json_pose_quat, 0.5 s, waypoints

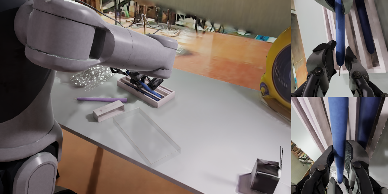R 533 -11 49, 45 13 -88, -88 22 -42, 17. L 544 85 73, 24 -81 -53, -68 25 -69, 13. Camera -254 -623 665, 66 49 -57, 60 -80 0
{"right": {"position": [0.533, -0.011, 0.049], "rotation": [0.222, -0.619, 0.747, -0.096], "gripper": 0.017}, "left": {"position": [0.544, 0.085, 0.073], "rotation": [0.079, 0.383, -0.787, 0.476], "gripper": 0.013}}

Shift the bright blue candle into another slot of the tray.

{"right": {"position": [0.530, -0.010, 0.049], "rotation": [0.203, -0.624, 0.747, -0.109], "gripper": 0.000}, "left": {"position": [0.541, 0.088, 0.077], "rotation": [0.082, 0.381, -0.787, 0.478], "gripper": 0.044}}
